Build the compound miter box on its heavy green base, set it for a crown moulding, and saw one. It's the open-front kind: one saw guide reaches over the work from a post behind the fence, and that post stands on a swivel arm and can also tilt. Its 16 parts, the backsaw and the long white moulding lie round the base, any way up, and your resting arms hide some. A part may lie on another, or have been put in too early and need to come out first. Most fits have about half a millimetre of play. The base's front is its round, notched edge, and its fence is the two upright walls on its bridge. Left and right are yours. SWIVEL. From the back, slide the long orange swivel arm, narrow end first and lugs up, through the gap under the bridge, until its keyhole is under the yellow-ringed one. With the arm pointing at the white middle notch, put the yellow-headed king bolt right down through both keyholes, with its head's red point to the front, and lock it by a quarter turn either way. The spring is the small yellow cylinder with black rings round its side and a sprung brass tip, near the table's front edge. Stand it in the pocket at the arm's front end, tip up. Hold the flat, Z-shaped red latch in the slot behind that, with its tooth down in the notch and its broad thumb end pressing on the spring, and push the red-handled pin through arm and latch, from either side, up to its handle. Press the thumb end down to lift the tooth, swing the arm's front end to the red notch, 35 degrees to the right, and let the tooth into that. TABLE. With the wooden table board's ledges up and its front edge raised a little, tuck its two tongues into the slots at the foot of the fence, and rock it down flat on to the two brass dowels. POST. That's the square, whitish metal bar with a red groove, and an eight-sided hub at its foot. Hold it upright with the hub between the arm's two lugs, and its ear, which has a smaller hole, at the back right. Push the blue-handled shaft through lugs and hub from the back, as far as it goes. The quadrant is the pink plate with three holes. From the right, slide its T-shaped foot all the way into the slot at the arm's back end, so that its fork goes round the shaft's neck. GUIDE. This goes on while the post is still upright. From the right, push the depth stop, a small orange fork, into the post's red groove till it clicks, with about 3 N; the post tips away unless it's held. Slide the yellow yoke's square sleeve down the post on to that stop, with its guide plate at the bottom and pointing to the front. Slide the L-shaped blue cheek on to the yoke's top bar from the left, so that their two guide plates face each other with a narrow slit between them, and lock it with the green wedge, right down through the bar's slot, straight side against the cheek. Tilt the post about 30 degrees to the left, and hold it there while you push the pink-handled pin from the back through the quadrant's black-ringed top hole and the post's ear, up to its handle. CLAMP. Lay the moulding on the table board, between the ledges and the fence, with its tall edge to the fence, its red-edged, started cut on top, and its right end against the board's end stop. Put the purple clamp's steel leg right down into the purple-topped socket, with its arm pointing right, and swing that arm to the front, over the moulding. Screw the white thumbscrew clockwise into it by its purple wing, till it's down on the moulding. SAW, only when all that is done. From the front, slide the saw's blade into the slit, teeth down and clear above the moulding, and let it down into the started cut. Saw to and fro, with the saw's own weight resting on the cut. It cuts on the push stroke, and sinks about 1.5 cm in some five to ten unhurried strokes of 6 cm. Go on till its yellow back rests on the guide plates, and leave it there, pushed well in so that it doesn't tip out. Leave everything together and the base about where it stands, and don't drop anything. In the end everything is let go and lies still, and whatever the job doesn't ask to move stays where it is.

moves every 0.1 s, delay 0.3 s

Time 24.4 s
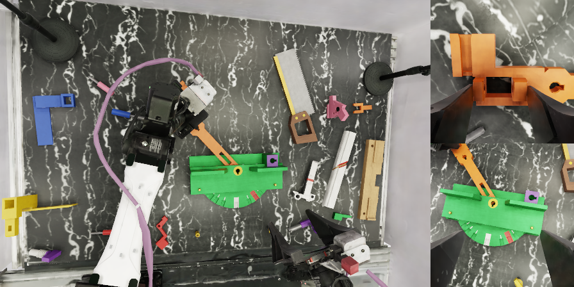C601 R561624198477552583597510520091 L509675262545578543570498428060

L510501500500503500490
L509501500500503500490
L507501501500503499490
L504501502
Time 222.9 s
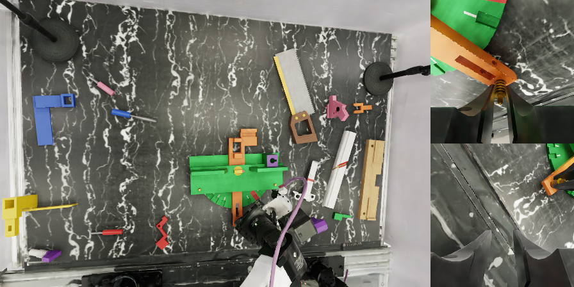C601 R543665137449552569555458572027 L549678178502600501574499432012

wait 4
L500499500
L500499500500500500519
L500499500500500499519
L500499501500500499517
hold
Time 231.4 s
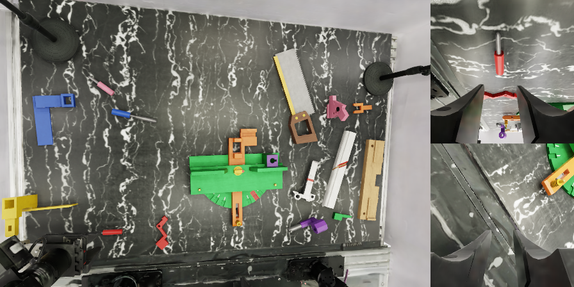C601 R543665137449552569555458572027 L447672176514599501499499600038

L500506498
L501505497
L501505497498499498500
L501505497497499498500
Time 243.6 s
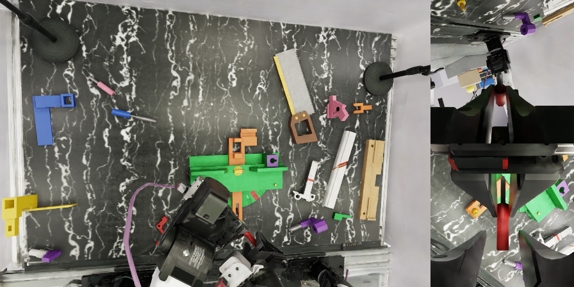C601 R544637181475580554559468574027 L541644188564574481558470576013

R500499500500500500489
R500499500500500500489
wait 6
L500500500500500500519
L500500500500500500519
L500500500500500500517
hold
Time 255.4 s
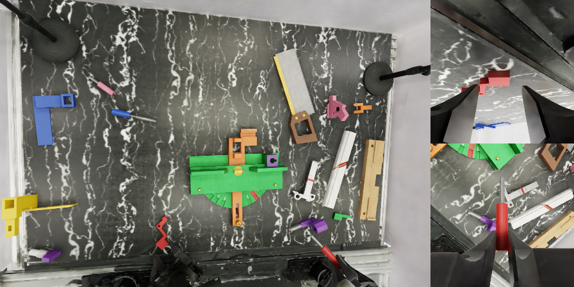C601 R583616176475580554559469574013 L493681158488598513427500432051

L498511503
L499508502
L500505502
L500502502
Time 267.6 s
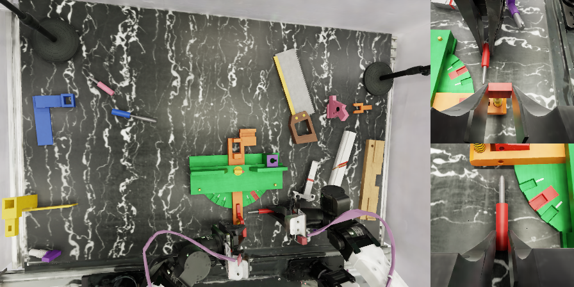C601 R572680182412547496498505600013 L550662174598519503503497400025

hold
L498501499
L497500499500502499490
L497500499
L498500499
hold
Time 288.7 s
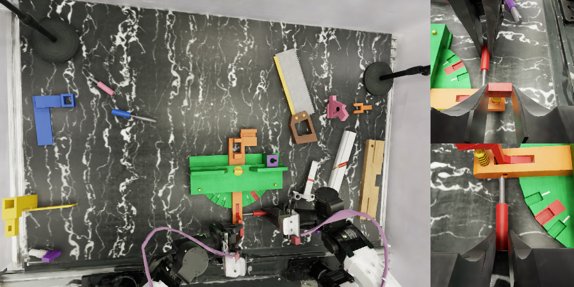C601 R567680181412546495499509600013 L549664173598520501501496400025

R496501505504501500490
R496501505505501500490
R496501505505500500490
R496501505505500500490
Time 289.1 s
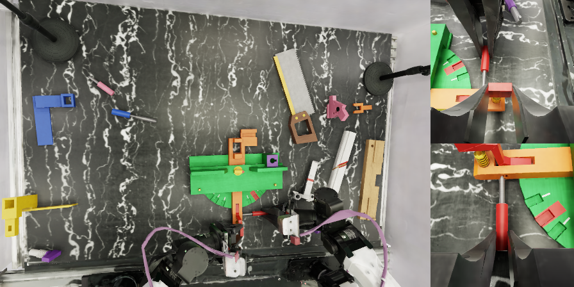C601 R567680181412546495499509600013 L549664173598520501501496400025

R496501505505500500490
R496501505505500500490
R496501505505500500490
R496501505505500500490
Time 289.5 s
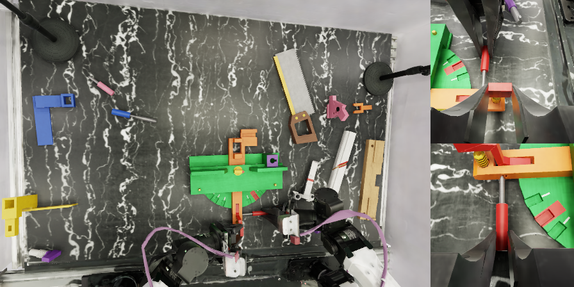C601 R567680181412546495499509600013 L549664173598520501501496400025

R496501505505499500490
R496501505506499500490
R496501505506499500490
R497501505506499500490
R497501505506499500490
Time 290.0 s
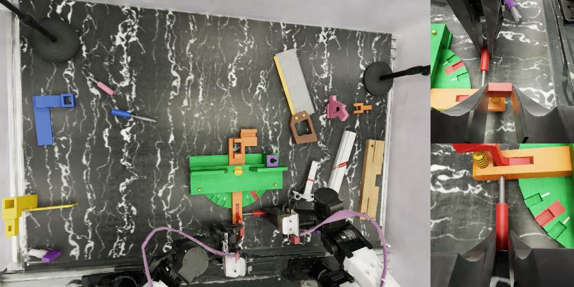C601 R567680181412547495500510600013 L549664173598520501501496400025

R497501505506499500490
R496501505506499500490
R499501505505499501490
R502501506505499501490
R501501506505499501490
R501501506505499501490
R500502505505499501490
R500503504504500501490
R500503503504500501490
R500502502504500501490
R499501502504500501490
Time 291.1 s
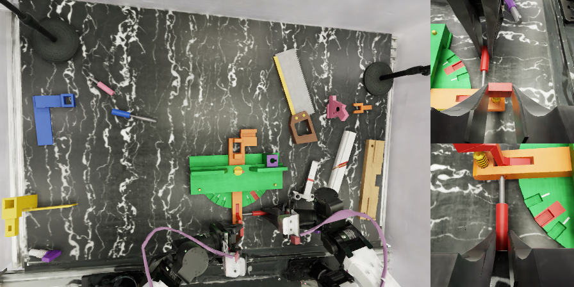C601 R567680181411546495499509600013 L549664173598520501501496400025

R499500502504500501490
R499500504504500501490
R499499505504500501490
R498500505504500501490
R498501506504500501490
R498502505504500501490
R498503504504500501490
R497502503504500501490
R497502502504500501490
R497501503505500501490
R497500503505500500490
R497500503505499500490
R497501504504499500490
R497501504504499501490
R497501504504499501490
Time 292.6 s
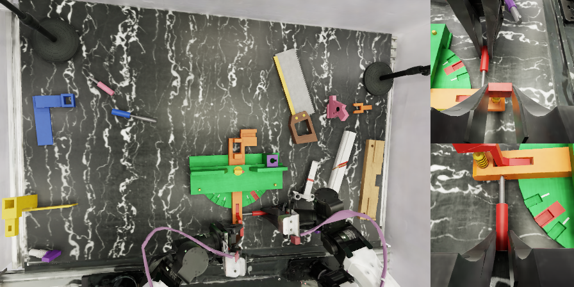C601 R567680181411546495499509600013 L549664173598520501501496400025

R497501504504499500490
R497501504504499500490
R497501504504499501490
R497501504504499501490
R497501504504499500490
R497501504504499500490
R497501504504499500490
R497501504504499500490
R497501504504499501490
R497501504504500501490
R497501504504499500490
R499501505504499501490
R502501506504500501490
R502501506504500501490
R501501506504500501490
R500503505504499501490
R500504503504499500490
R500503502504499500490
R500503501504500500490
R500501501504500500490
R500499502504500500490
R499499503504500500490
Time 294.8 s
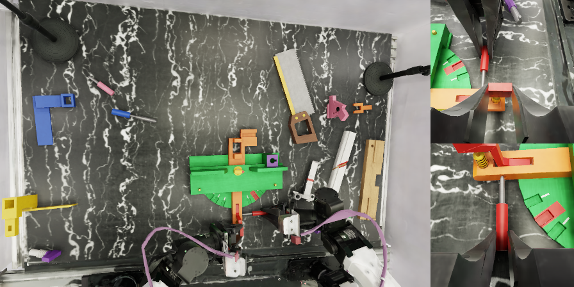C601 R567680181411545495499509600013 L549664173598520501501496400025

R499499505504500500490
R499500506504500500490
R498502506504500500490
R498503505504500500490
R498504504504500500490
R498503502504500500490
R498502501504500500490
R497500502504500500490
R497499502504500500490
R497500503504500500490
R497501504504500500490
R497501504504500500490
R497501504504500500490
R497501504504500500490
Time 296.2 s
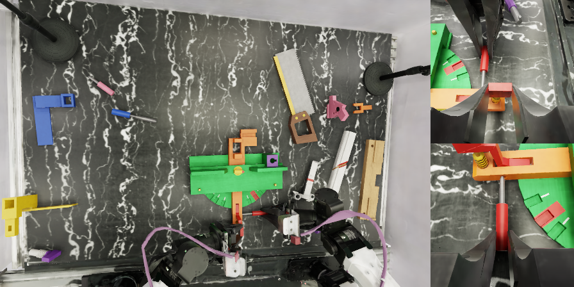C601 R566680181411546495500509600013 L549664173598520501501496400025

R497501504504499500490
R497501504504499500490
R497501504504499500490
R497501504504499500490
R497501504504500500490
R497501504504500500490
R497501504504499500490
R497501504504499500490
R497501504504499500490
R497501504504499500490
R499501502502500500490
R500501500500500500490
R501501501
R501501502502500500490
R504501501501500500490
R507501500500500500490
R507501500
R505501499
R504501500
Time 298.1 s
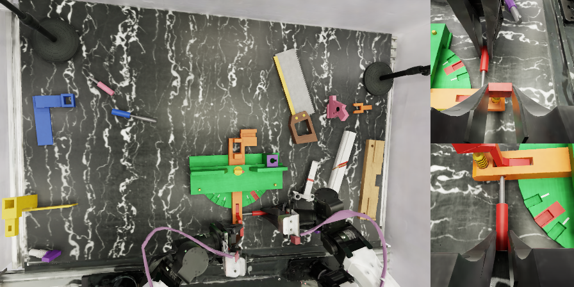C601 R567680181411546495499509600013 L549664173598520501501496400025

R503501501
R503501501
R503501502
R503501502
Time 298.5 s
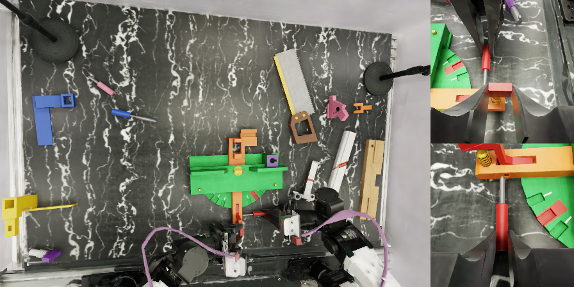C601 R567680180411545494498509600013 L549664173598520501501496400025

R503501502
R503501502
R503501502
R503501501
R503501502
R503501502
R503501502
R503501502
R503501502
R503501502
R503501501
R503501503
R502501504502501500490
R501501505
R501502506504501500490
R501502506504501500490
R501501506504501500490
R501501506504501500490
R501502506504501500490
R501502506504501500490
R502501507504501500490
R502501507504502500490
R502501507504502500490
R501501506504501500490
R501502506504501500490
R501502506504501500490
R501501507504501500490
R502501507504501500490
R502501507504502500490
R502501506504502500490
R501501506504501500490
R501501506504501500490
R501502506504501500490
R502501506504501500490
R502502506504501500490
R502501507504502500490
R501501506504501500490
R501501506504501500490
R501502506504501500490
R502501506504501500490
R502502506504502500490
R502501507504502500490
R501501506504501500490
R501502506504501500490
R501502506504501500490
R502501507504501500490
R502501507504502500490
R502502506504502500490
R501501506504501500490
R501502506504501500490
R501501506504501500490
R502502506504501500490
R502502507504502500490
R502501507504502500490
R501501506504501500490
R501501506504501500490
R501501506504501500490
R502501507504501500490
R502501507504501500490
R502502506504501500490
R501502506504501500490
R501501506504501500490
R501501506504501500490
R501502506504501500490
R501501506504501500490
R502501506504502500490
R502501507504502500490
R502501507504502500490
R501501506504501500490
R501501506504501500490
R501502506504501500490
R502502507504502500490
R500501508504502500490
R499502508504502500490
R499502507504501500490
R499503507504501500490
R499502506505501500490
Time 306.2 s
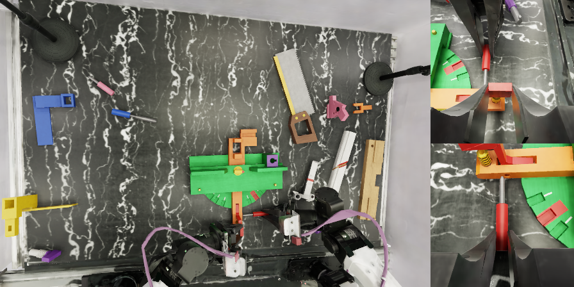C601 R567680180411545494498509600013 L549664173598520501501496400025

R498502505505501500490
R498501505505501500490
R498500506505501500490
R498500507505501500490
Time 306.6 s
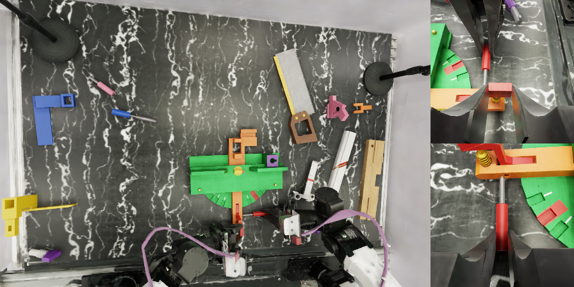C601 R567680180411545494498510599013 L549664173598520501501496400025

R497500507505501500490
R497501508505501500490
R497502508505501500490
R497502507505500500490
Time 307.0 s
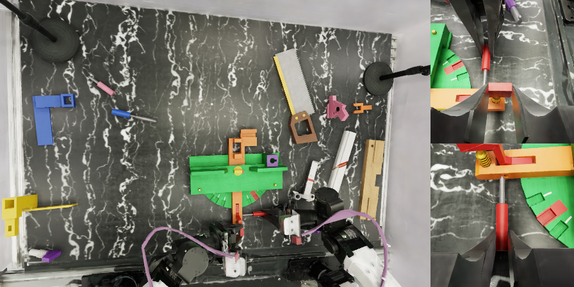C601 R567680180411545494499510599013 L549664173598520501501496400025

R497503506506500500490
R496502507506500500490
R496501507506500500490
R497501507505500500490
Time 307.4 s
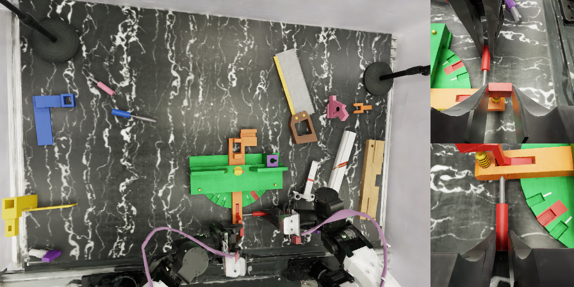C601 R567680180411545494499511599013 L549664173598520501501496400025

R497501506506500500490
R497501507506500500490
R497501507506500500490
R497501507506500500490
R497501507506500500490
R497501506506500500490
R497501506506500500490
R497501507506500500490
R497501507506500500490
R497501506506500500490
R497501507506500500490
R497501507506500500490
R498501504503500500490
R500501501500500500490
R500501500
R500501502
R501501503503500500490
R503501502502500500490
R506501501500500500490
R507501500
R506501499
R505501500
R504501502
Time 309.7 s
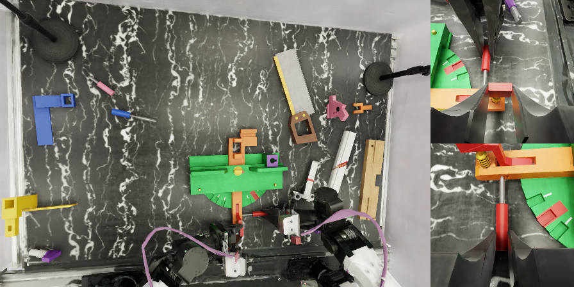C601 R567680180411545493498511599013 L549664173598520501501496400025

R503501503
R503501503
R503501503
R503501503
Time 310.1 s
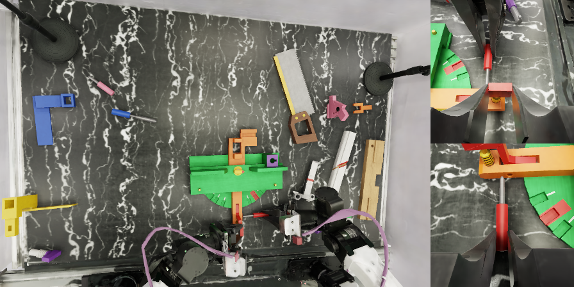C601 R567680179411545492497511599013 L549664173598520501501496400025

R503501503
R502501503
R502501503
R502501504
R502501504
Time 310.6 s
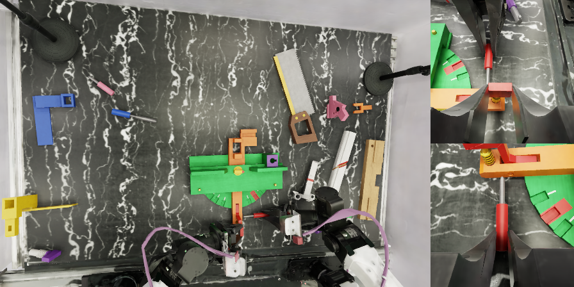C601 R568680179411545492498512599013 L549664173598520501501496400025

R502501504
R502501503
R501501503
R501501504
R501501503
R501501505
R501501506503501500490
R500501507504501500490
R499501508505501500490
R499501508506501500490
R498502509507501500490
R498502509507501500490
R498502509507501500490
R499502508507500500490
R499502508507500500490
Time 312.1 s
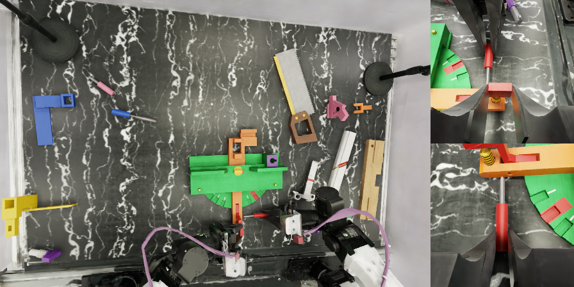C601 R568680179411544493498513599013 L549664173598520501501496400025

R499502508507500500490
R499502508507500500490
R499502508506500500490
R499502508506500500490
R499502508507500500490
R499502508507500500490
R499502508507500500490
R499502508506500500490
R499502508506500500490
R499502508507500500490
R499502508507500500490
R499502508507500500490
R499502508507500500490
R499502508506500499490
R499502508506500499490
R499502508507500499490
R499502509507500500490
R499501509507500500490
R499502509507500500490
R499502508507500500490
R499502509507500500490
R499502508507500500490
R499502508506500499490
R499502508506500499490
R499502508507500499490
R499501509507500500490
R499502509507500500490
R499502509507500500490
R499502509507500500490
R499502509507500500490
R499502508507500500490
R499502508507500500490
R499502508506500499490
R499502508506500499490
R499502508507500499490
R499502509507500500490
R499501509507500500490
R499502509507500500490
R499502508507500500490
R499502509507500500490
R499502508507500499490
R499502508506500499490
R499502508506500499490
R499502508507500500490
R499501509507500500490
R499502509507500500490
R499502508507500499490
R499502509507500500490
R499502508507500500490
R499502508507500500490
R499502508507500499490
R499502508506500499490
R499502508506500499490
R498502509507500500490
R497502510507500500490
R497502510507500500490
R497503508507500499490
R496503507507500499490
R496502507507500499490
R497501508507500500490
R497500508507500499490
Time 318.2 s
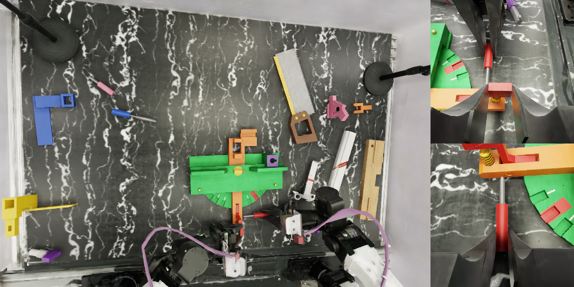C601 R568680179410544493499513599013 L549664173598520501501496400025

R496500509507500499490
R496501510507500499490
R495502510507500499490
R495502510507500499490
R495503509508500499490
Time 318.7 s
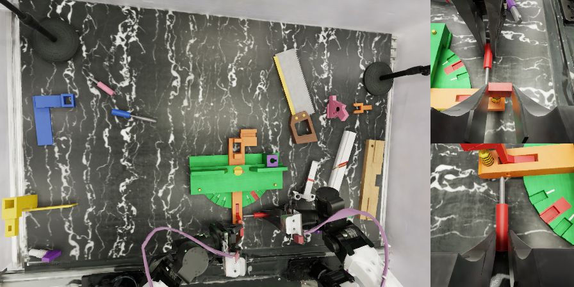C601 R568680179410544493499513599013 L549664173598520501501496400025

R494503508508499499490
R494502508508499499490
R495502507508499499490
R495502507507499499490
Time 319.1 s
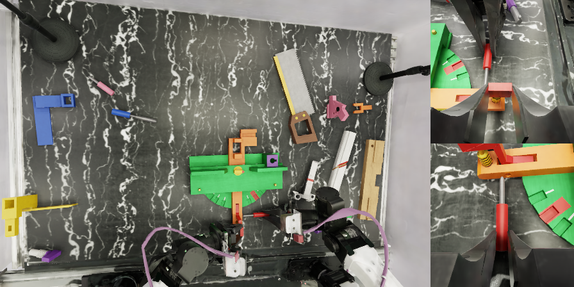C601 R567680180410544494500514599013 L549664173598520501501496400025

R496502506507499499490
R496502506507499499490
R496502506507499499490
R496502506507499499490
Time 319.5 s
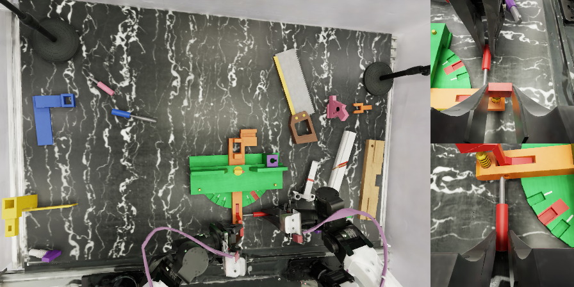C601 R567680180410544494500513599013 L549664173598520501501496400025

R496502506507499499490
R496502506507499499490
R496502506507499499490
R496502506507499499490
R496502506507499499490
R496502506507499499490
R496502506507499499490
R496502506507499499490
R498501503503500500490
R500501500500500500490
hold
R499501503503500500490
R497501504505499500490
R499501503504499500490
R501501501502499500490
R504501501
R506501500500500500490
R506501500
R504501500
R502501501
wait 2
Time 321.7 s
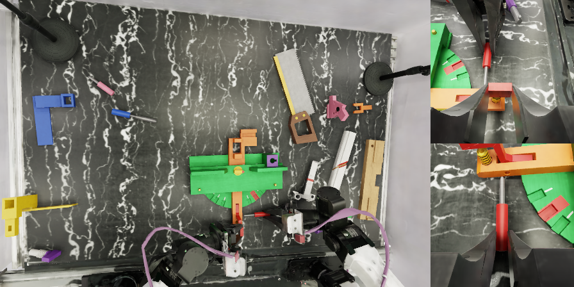C601 R568680180410543494500513599013 L549664173598520501501496400025

hold
hold
hold
hold
